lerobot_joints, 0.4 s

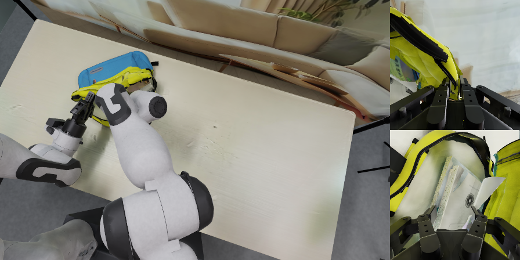R joints 14 42 24 -103 65 168 120, 595 209 63, 21 63 -75, 24 71 67, 58. L joints 12 20 10 -157 -148 80 47, 527 289 184, 96 -20 19, -21 -8 97, 14. Camera 324 -178 1003, 23 7 -97, 28 -96 0
{"right_j1.pos": 13.7, "right_j2.pos": 42.4, "right_j3.pos": 24.5, "right_j4.pos": -103.3, "right_j5.pos": 64.9, "right_j6.pos": 167.5, "right_j7.pos": 119.7, "right_grip.pos": 68, "left_j1.pos": 12.4, "left_j2.pos": 20.3, "left_j3.pos": 10.1, "left_j4.pos": -156.9, "left_j5.pos": -147.7, "left_j6.pos": 79.6, "left_j7.pos": 47.2, "left_grip.pos": 16}

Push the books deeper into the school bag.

{"right_j1.pos": 16.0, "right_j2.pos": 43.2, "right_j3.pos": 22.5, "right_j4.pos": -102.2, "right_j5.pos": 62.3, "right_j6.pos": 166.6, "right_j7.pos": 123.1, "right_grip.pos": 68, "left_j1.pos": 12.4, "left_j2.pos": 20.3, "left_j3.pos": 10.1, "left_j4.pos": -156.9, "left_j5.pos": -147.7, "left_j6.pos": 79.6, "left_j7.pos": 47.0, "left_grip.pos": 0}
